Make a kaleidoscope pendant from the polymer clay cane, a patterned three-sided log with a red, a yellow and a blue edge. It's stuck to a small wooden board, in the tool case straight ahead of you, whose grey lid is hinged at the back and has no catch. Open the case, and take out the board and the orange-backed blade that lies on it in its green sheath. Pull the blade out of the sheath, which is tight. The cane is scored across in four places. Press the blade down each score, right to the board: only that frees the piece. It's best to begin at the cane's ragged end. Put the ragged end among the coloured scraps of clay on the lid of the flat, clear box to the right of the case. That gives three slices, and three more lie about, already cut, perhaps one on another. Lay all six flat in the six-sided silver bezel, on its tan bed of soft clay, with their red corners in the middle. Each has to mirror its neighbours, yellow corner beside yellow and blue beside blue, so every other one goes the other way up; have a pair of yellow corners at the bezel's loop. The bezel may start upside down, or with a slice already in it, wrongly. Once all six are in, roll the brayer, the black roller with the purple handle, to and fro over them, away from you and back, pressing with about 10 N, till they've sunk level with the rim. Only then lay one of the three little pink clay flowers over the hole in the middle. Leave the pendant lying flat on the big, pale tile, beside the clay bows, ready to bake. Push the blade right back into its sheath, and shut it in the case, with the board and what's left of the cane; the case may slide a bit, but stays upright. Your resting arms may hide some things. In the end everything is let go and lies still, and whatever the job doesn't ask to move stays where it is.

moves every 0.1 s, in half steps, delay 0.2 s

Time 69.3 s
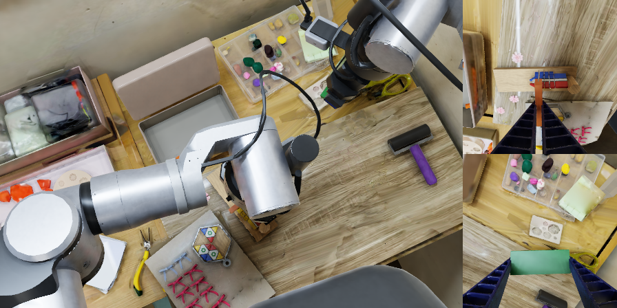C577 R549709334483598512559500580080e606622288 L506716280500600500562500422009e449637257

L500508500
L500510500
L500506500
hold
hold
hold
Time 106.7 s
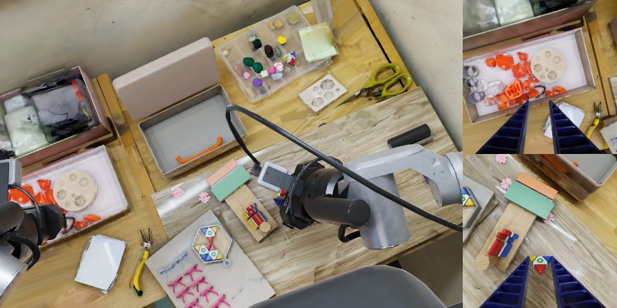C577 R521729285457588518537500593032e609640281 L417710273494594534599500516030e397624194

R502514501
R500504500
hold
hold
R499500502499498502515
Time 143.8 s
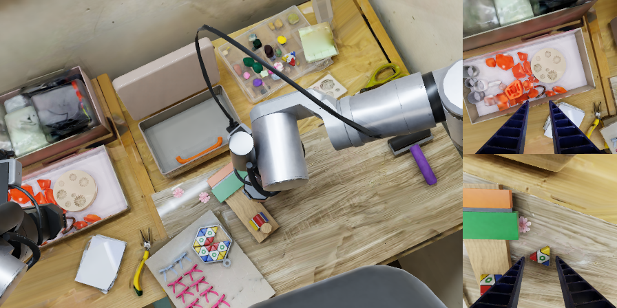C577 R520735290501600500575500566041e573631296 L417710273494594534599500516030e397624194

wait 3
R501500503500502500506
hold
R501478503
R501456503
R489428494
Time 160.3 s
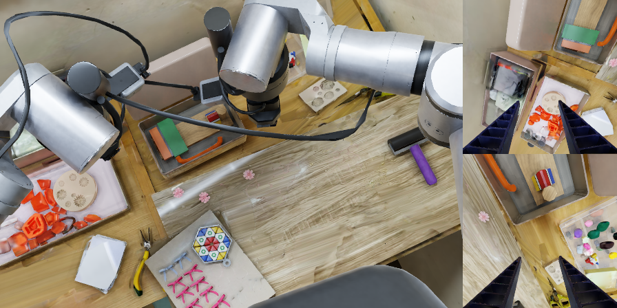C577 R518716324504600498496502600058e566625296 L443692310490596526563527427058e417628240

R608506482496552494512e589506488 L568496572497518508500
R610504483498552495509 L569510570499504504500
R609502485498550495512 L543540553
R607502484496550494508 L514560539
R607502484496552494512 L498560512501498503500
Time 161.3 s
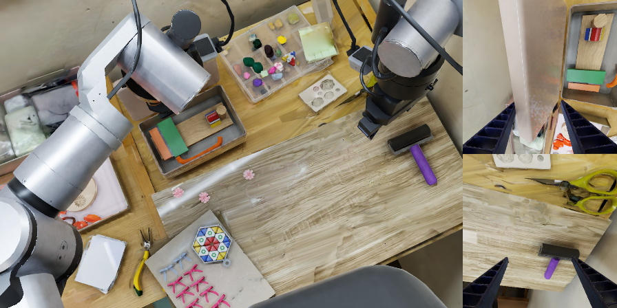C577 R577718316508599487582501557095e607620287 L463700329485594529544533417064e441631256

R544518496499522497500 L538510426511504506500
R519524500501508498500 L538520426513504506500
R498516499 L535532430507504505500
R501506498 L533538435505502504500
Re503510499 L527540446
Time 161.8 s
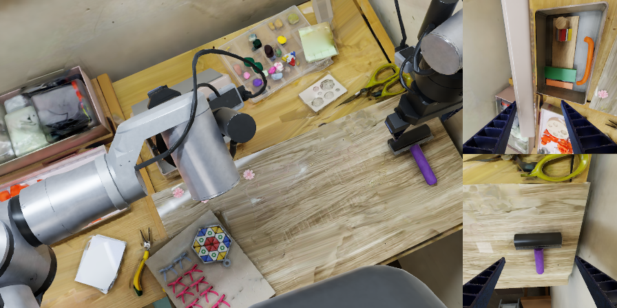C577 R590722315507598484593500537102e613619283 L472701312480590540542544421064e434635252

L525544452501504503500e510510501
R496500499 L517542464e509502503
L514540473503502503500
L511536481
L509538480
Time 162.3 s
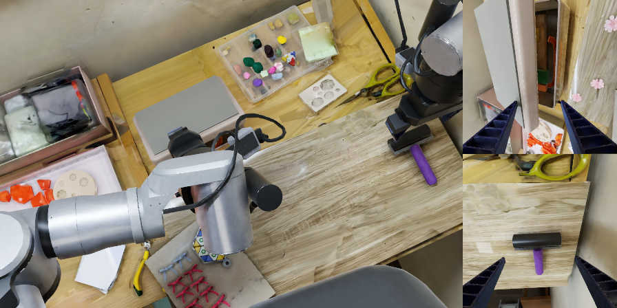C577 R591722315507599484593500537102e614621282 L478711300478588543540548422064e436639251

L507532486502500501500
L504528489e511498506
L503516492e506488506
hold
hold
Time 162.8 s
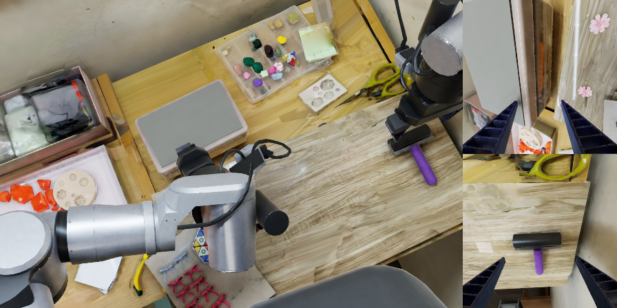C577 R591722315507598484593500537102e613621282 L480719296478587544540549423064e438642251

hold
R498518499 L495484490
R497534497500496500500 L489466482
R501546492 L463456472503488492500
R503552492500496500500 L438454464503474484500
R503540492 L416474462502460477500e412466448
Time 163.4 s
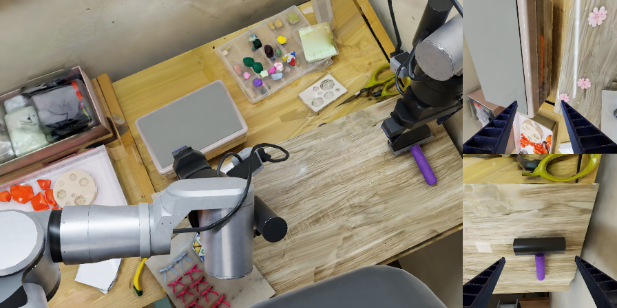C577 R590727314507599484592500539102e612623283 L478715294478587544542549424064e434639250

R504526495 L410492467504454472500e409470432
R504512501 L403498468504452472500
R502504501 L406498467502450471500
L404498471504450472500
L404498471504450472500
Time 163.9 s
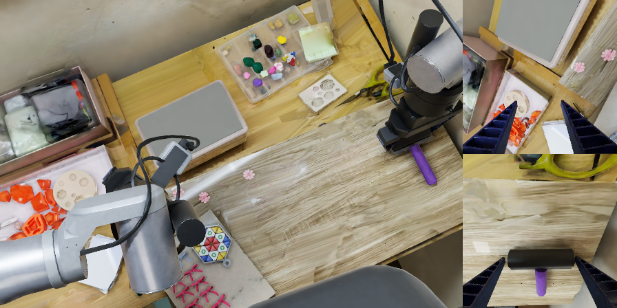C577 R590734313507598484592500540102e611627283 L455711285482591538578537450064e413632234

L403498468504450472500
L400496472504450472500e463468394
L408498472503454473500e475470407
L413500476503456478500
L433500481501466484500
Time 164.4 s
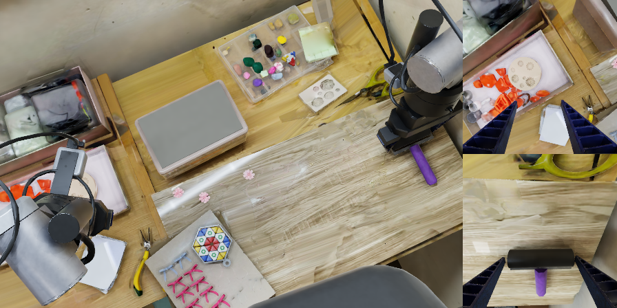C577 R590734313507598484592500540102e611627283 L430710277491594534599512492064e399624208

L446498485502474488500
L470498494502486494500
L488500498
hold
hold
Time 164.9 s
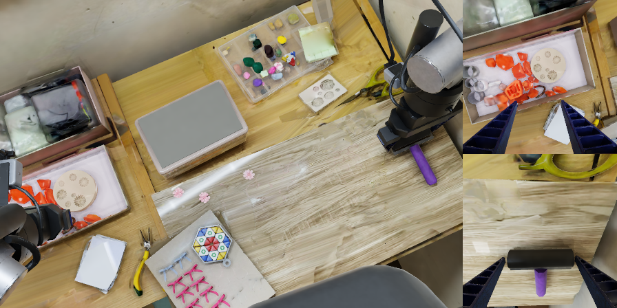C577 R590734313507598484592500540102e611627283 L417710273494594534599501516064e397617197

hold
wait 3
R500500500500500500474
R500500500500500500474
R500500500500500500485
R500500500500500500488
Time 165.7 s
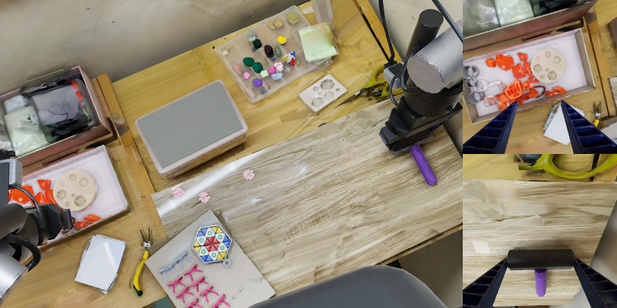C577 R590734313507598484592500540091e611627283 L417710274494594534599501516064e397617197

R500500500500500500487
R500500500500500500487
R496476499
R491454495
R460440480498500499490
R433438462
R410462450496500501490
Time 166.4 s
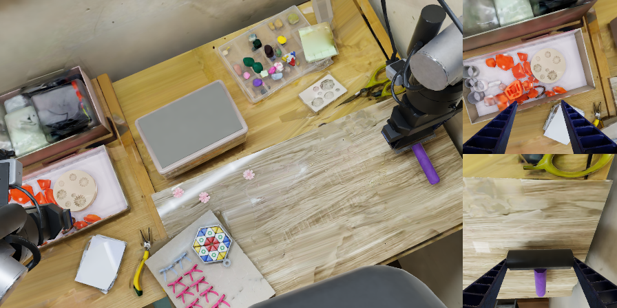C577 R588728312508598484592499539090e612624283 L417710274494594534599501516064e397617197

R405486444
R399498437496498501490
R403496439494498500490
R405496439494500498490
R405496439
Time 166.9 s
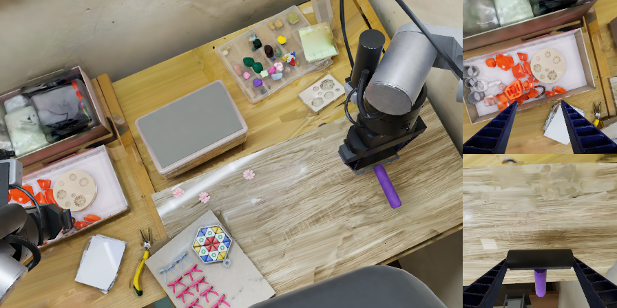C577 R565722298508598481593500537090e606623287 L417710274494594534599501516064e397617197

R405496439496498499490e442536522
R405496439494500500490e434540519
R401496438494502500490
R405496439
R404496441496500499490
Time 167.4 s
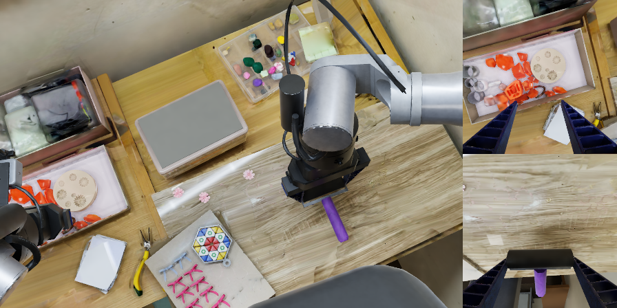C577 R539721283509597476594500535090e590631293 L417710274494594534599501516064e397617197

R407496444494500498490
R405496444494502498490
R406496442
R406496442496502499490
R407496444494502498490e407528474
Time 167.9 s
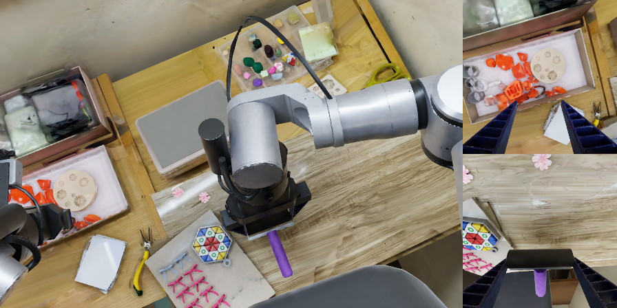C577 R514721267510596473594500534090e567637294 L417710274494594534599501516064e397617197

R422508456e421530471
R435520463496502499490
R462526481
R479526493
R494516500
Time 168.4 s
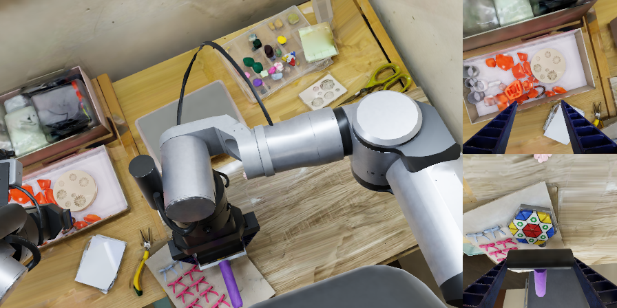C577 R493723255511595469594500533090e547643288 L417710274494594534599501516064e397617197

R499504496
hold
hold
R501506496
R502516494
R502516494
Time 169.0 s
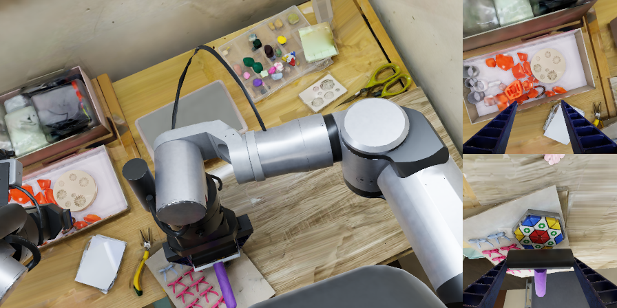C577 R492726255511595470595499532090e544645287 L417710274494594534599501516064e397617197

R501510496
R495508515
R490508530
R486506540
R486504540
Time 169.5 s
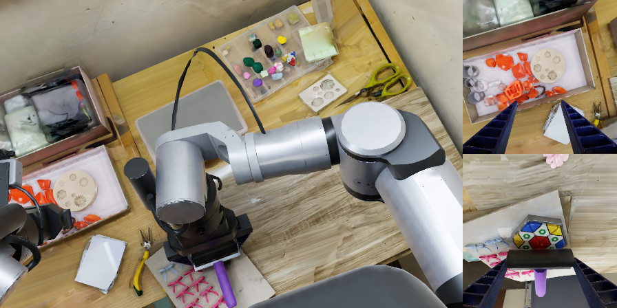C577 R491728256511594469594500533090e543646286 L417710274494594534599501516064e397617197

R489504537
R491504533
R500504506
R508502482
R513504469
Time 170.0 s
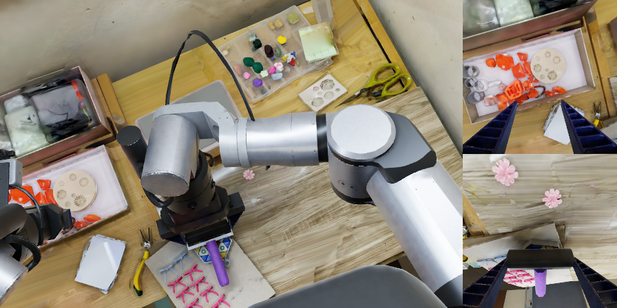C577 R488728265511595469595500533090e540645285 L417710274494594534599501516064e397617197

R513504469
R513506469
R513506469
R512506470
R511506474
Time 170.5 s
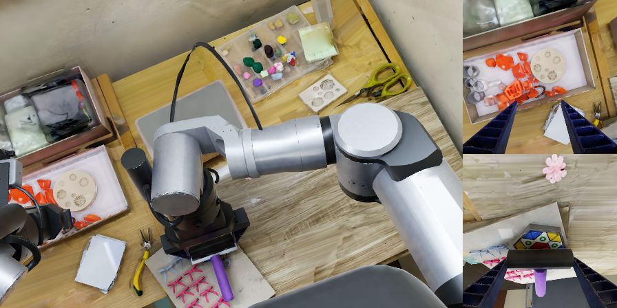C577 R490728257511594469595500532090e543646285 L417710274494594534599501516064e397617197

R503506499
R497506522
R492504535
R492502535
R492500535
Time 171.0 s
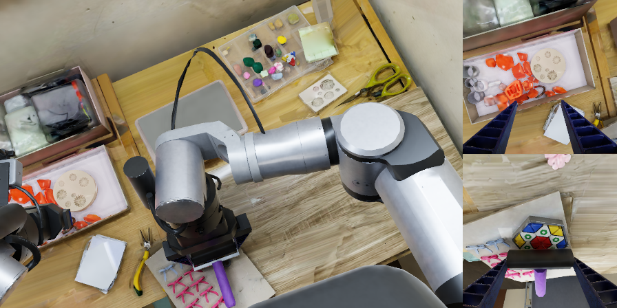C577 R491728256511594469594500533090e543646286 L417710274494594534599501516064e397617197

R493500533
R492502529
R493504525
R501506503
R509506480
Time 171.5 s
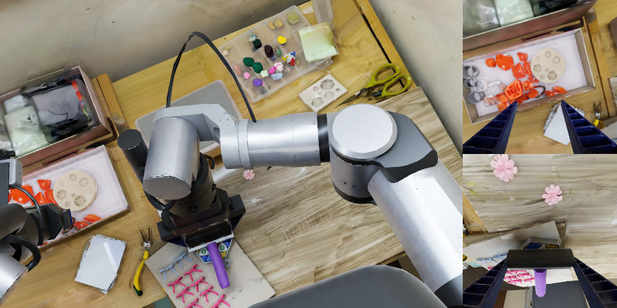C577 R488728264511595469594500533090e541645285 L417710274494594534599501516064e397617197

R513506469e514496509
R513506469e514496509
R508504484
R507504486
R508504484
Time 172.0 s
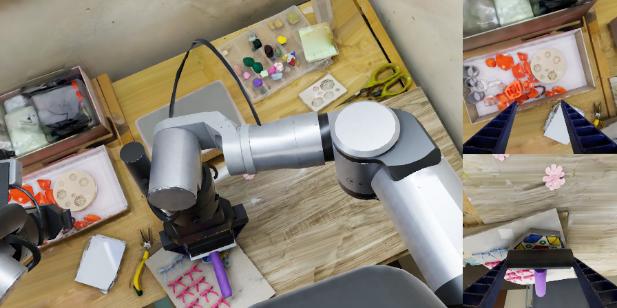C577 R490728259511594469595500532090e542644286 L417710274494594534599501516064e397617197

R508504482
R506504487
R506506489
R508506490
R508506490
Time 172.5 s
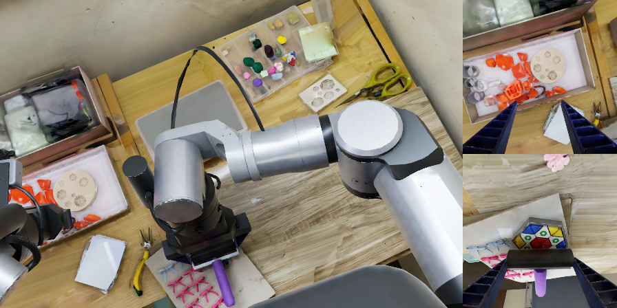C577 R491728255511594469595500533090e543644286 L417710274494594534599501516064e397617197

R506506489
R505506493
R504506499
R504504501
R503504503
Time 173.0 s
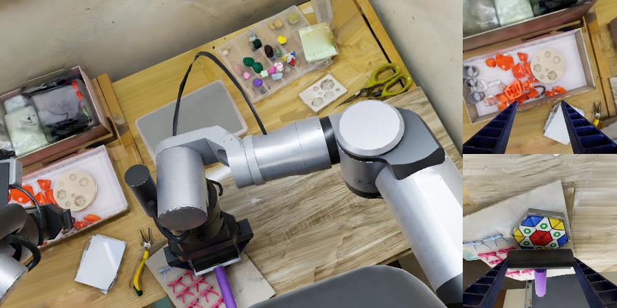C577 R492728253511594469595500533090e544645286 L417710274494594534599501516064e397617197

R504504501
R500500500
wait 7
R506480502
R511458506
R543458528501498503490
R575472545
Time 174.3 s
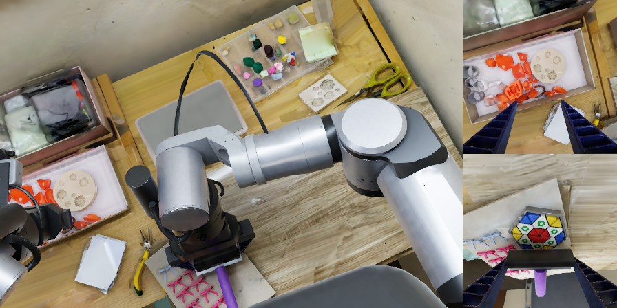C577 R493726253511595469595499532090e546644287 L417710274494594534599501516064e397617197

R594488554502498501490
R592494551503496503490
R592498553
R592500551504498501490
R592500553
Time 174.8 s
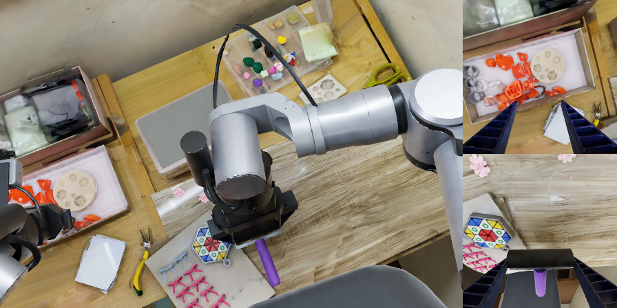C577 R513722266510596473594500534090e566638294 L417710274494594534599501516064e397617197

R592500553504498501490e592492492
R592500553503498503490e590490485
R592498551501498503490
R592498553504500501490
R592500553504500501490
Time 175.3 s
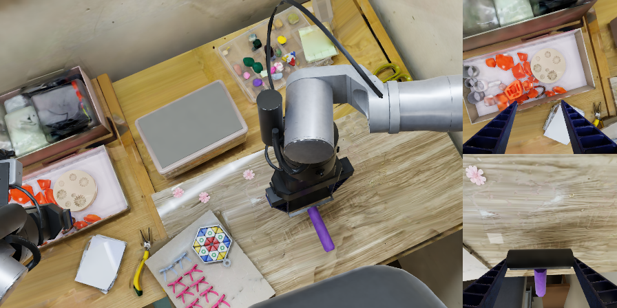C577 R538722281510597476593500537090e589634293 L417710274494594534599501516064e397617197

R591500555504498501490
R592500557
R593500556503500503490
R593500556
R593498556504502501490
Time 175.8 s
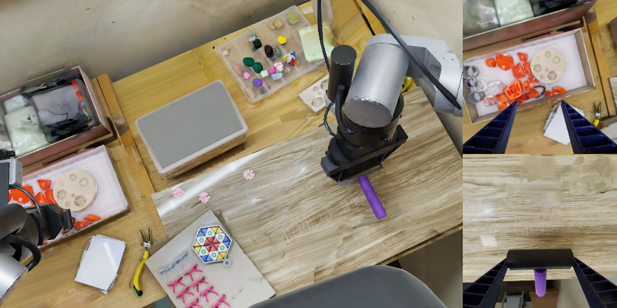C577 R562722296509598480592500540090e605627287 L417710274494594534599501516064e397617197

R592500559506500502490
R584514550
R574526543504502501490
R547542525
R526552509e494538498
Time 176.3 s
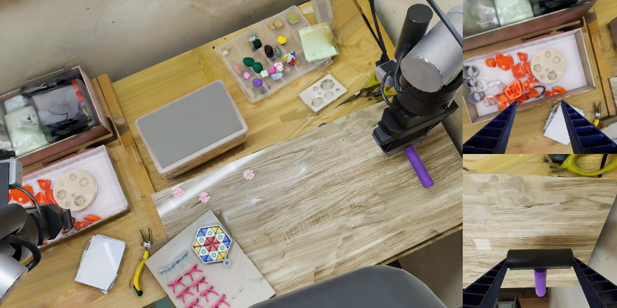C577 R585724311507598484591500542090e613624282 L417710274494594534599501516064e397617197

R506544500e492536499
R503528499
R499510502
hold
hold
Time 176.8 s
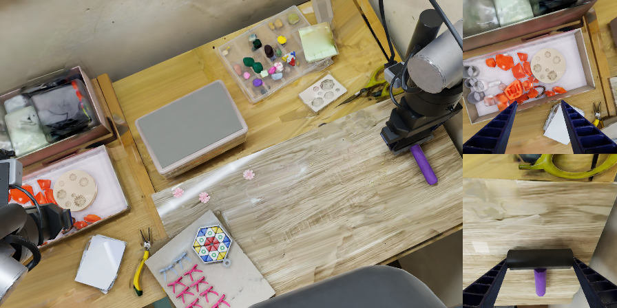C577 R590734313507598484591500541090e613630282 L417710274494594534599501516064e397617197

hold
R500500500500500500514
R500500500500500500514
R500500500500500500511
hold
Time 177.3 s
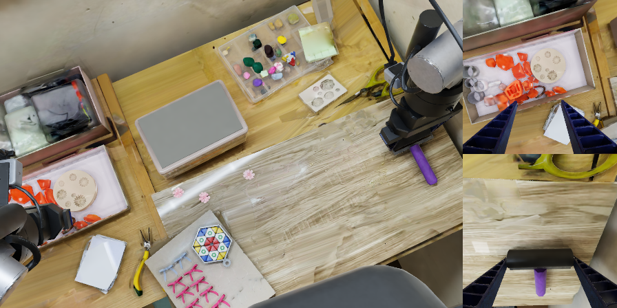C577 R590734313507598484591500541097e613630282 L417710274494594534599501516064e397617197

hold
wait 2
R498478499
R496456501
R459452496501492503492
R424458486503482503492
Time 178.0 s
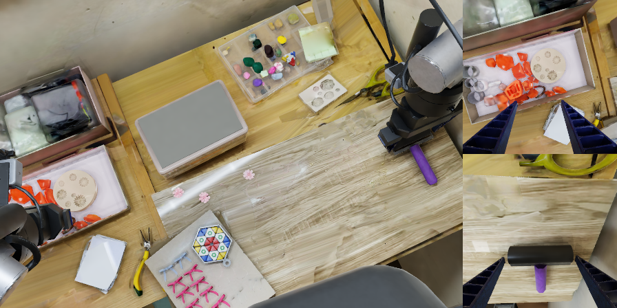C577 R590732312508598484591500541103e613629282 L417710274494594534599501516064e397617197

R401476480504474506486
R391492479504472506490
R390500475504474506485
R392498475504474506490
R395498474504472506485
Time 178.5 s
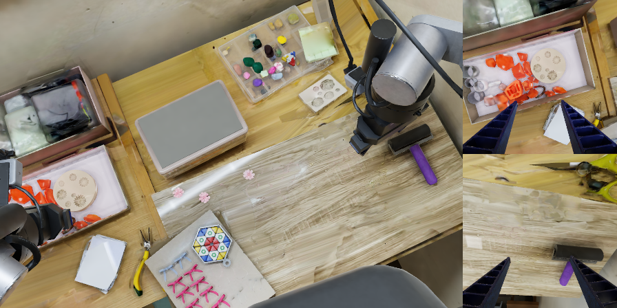C577 R569725309507599489583501555085e608628285 L417710274494594534599501516064e397617197

R392498475504472506489
R394498476503474503485
R393498478505474504490e428532519
R395500478504474506485e427532515
R396500477504476506489
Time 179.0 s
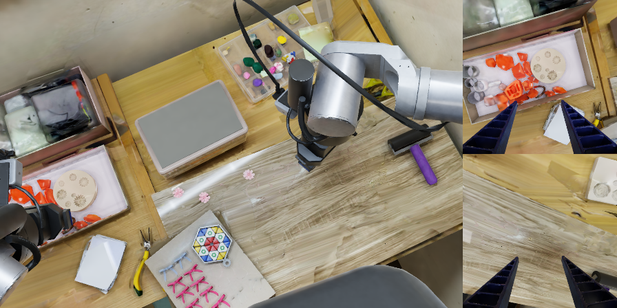C577 R541725303505600494567501574062e592634292 L417710274494594534599501516064e397617197

R397498481505476504485
R397498479505476504490
R419508484505480504490
R439516487504484501494
R470522496502492501500
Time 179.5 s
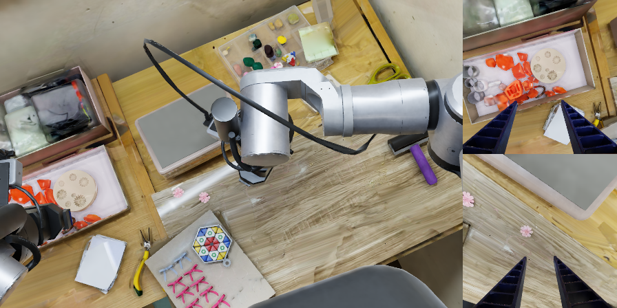C577 R514726297501600499549501587040e573640294 L417710274494594534599501516064e397617197

R489524500
R504516501
R501506496
hold
hold
